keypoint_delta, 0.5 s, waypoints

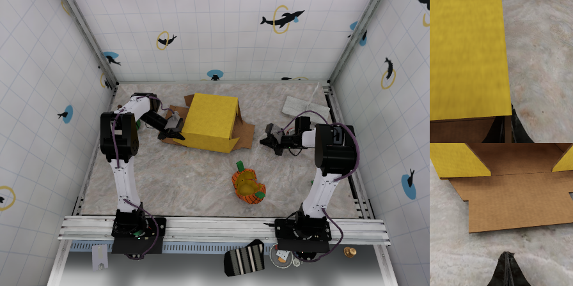R 184 915 530, -82 48 30, 34 0 94, 0. L -169 867 531, 73 64 -23, -27 -3 -96, 3. Camera 946, -3 87 50, 100 3 0

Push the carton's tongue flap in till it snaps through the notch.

R500515499500498499500499499 L500500500501500504499500496
